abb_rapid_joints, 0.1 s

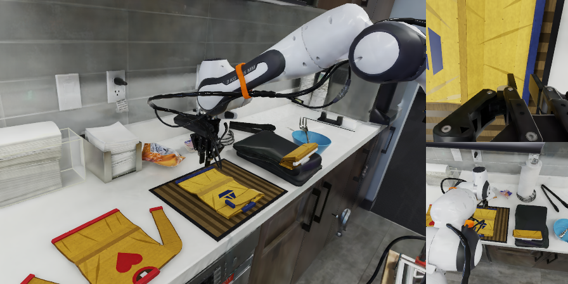R joints -7 36 1 -90 -3 127 89, 697 -79 70, -1 -2 -100, 100 -7 0, 22. Camera 181 638 538, 52 -75 -41, -79 -60 11
MoveAbsJ [-7.3,36.0,1.5,-90.0,-3.1,127.2,89.2], vmax, fine, tool0;
g_MoveTo 22.4;

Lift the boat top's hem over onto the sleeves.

MoveAbsJ [-6.9,39.8,1.4,-84.5,-1.8,125.1,92.8], vmax, fine, tool0;
g_MoveTo 22.2;
